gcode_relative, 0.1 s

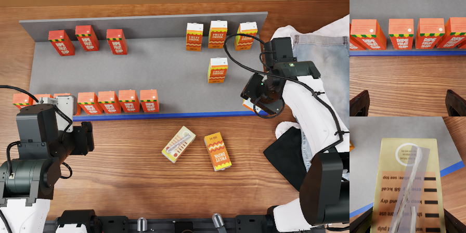R 342 -210 113, 17 11 -98, -51 -84 -19, 48. L 239 251 212, 58 0 -81, 1 -100 1, 69. Camera 38 2 901, 31 1 -95, -1 -100 -2

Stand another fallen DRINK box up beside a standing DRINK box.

T1 G91 G1 X-8.9 Y-0.6 Z1.2 A4.0 B5.5 C-3.8 S42.1
T2 G91 G1 X0.0 Y0.0 Z0.0 A0.0 B0.0 C0.0 S68.5
